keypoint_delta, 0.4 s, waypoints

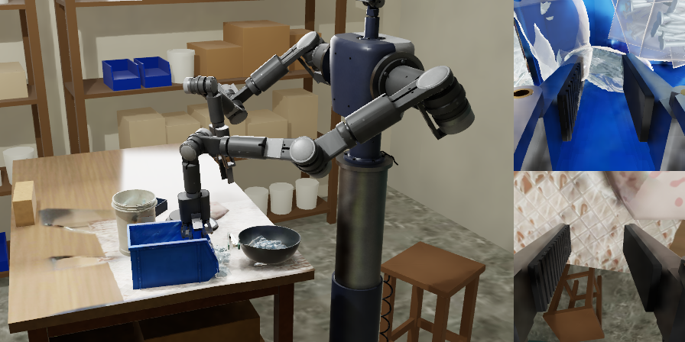R -103 754 1996, 13 99 6, -50 2 86, 38. L -177 855 1665, 2 98 19, -97 6 -22, 26. Camera 908, 0 34 94, 100 0 0

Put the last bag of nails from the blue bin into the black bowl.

R500500500502500496498500504 L504484496504500502495501499
